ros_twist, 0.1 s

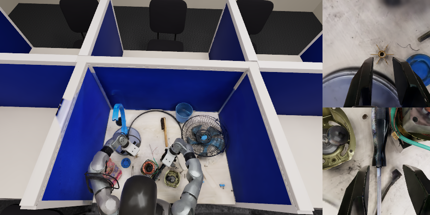R 249 -73 64, -41 38 -83, 52 84 13, 38. L 285 119 59, -26 -40 -88, -85 52 2, 23. Camera 56 -48 1059, 49 2 -87, 7 -100 1

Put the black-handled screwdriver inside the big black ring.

right_twist: {linear: {x: -0.014, y: 0.018, z: -0.036}, angular: {x: -0.03, y: 0.01, z: 0.00}}
right_gripper: {position: 0.035}
left_twist: {linear: {x: 0.000, y: 0.000, z: 0.000}, angular: {x: 0.00, y: 0.00, z: 0.00}}
left_gripper: {position: 0.024}
